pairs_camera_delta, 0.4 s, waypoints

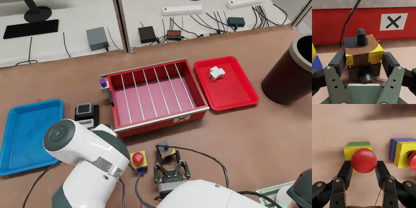R -185 237 656, 2 48 88, 98 -17 7, 45. L 51 216 729, -12 -72 69, 99 -11 6, 66. Camera 790, -1 -48 -88

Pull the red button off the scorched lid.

R: position x=-5 y=-2 z=-8 rotation rx=-0.4 ry=-1.0 rz=+0.4 grip=-40 | L: position x=+0 y=+0 z=+0 grip=-40
